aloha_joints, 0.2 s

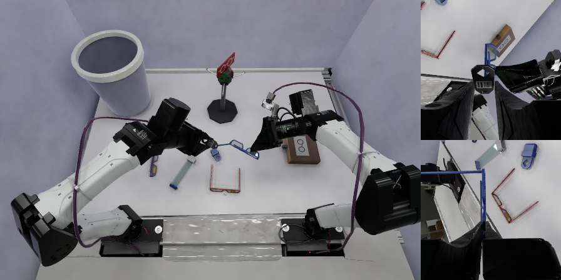R joints 13 80 57 -38 -57 4, 236 -104 182, 7 87 -49, 46 -47 -76, 3. L joints -41 70 65 -44 3 -97, 226 51 238, 46 -47 -75, 65 -40 65, 25. Camera -112 42 851, 49 0 -87, -1 -100 0
[-0.724, 1.214, 1.126, -0.769, 0.049, -1.694, 0.29, 0.223, 1.403, 1.004, -0.663, -0.992, 0.066, 0.03]

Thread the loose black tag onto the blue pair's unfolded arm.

[-0.726, 1.223, 1.124, -0.758, 0.047, -1.699, 0.00, 0.223, 1.403, 1.004, -0.663, -0.992, 0.066, 0.00]
